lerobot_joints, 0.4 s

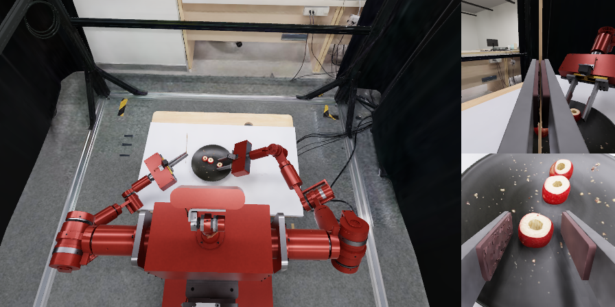R joints 143 -89 -126 -39 78 68 -75, 463 0 30, 6 77 -63, 100 -9 -2, 42. L joints -85 -66 132 -87 11 -35 -24, 447 159 147, 57 -80 17, -82 -58 0, 1. Camera -157 -42 1257, 49 -1 -87, 2 -100 2
{"right_j1.pos": 143.1, "right_j2.pos": -89.2, "right_j3.pos": -126.0, "right_j4.pos": -38.8, "right_j5.pos": 77.9, "right_j6.pos": 68.3, "right_j7.pos": -75.1, "right_grip.pos": 45, "left_j1.pos": -85.1, "left_j2.pos": -66.1, "left_j3.pos": 132.4, "left_j4.pos": -87.3, "left_j5.pos": 10.8, "left_j6.pos": -34.8, "left_j7.pos": -24.5, "left_grip.pos": 1}

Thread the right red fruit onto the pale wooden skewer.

{"right_j1.pos": 143.1, "right_j2.pos": -89.2, "right_j3.pos": -126.0, "right_j4.pos": -38.8, "right_j5.pos": 77.9, "right_j6.pos": 68.3, "right_j7.pos": -75.1, "right_grip.pos": 37, "left_j1.pos": -85.1, "left_j2.pos": -66.1, "left_j3.pos": 132.4, "left_j4.pos": -87.3, "left_j5.pos": 10.8, "left_j6.pos": -34.8, "left_j7.pos": -24.5, "left_grip.pos": 0}
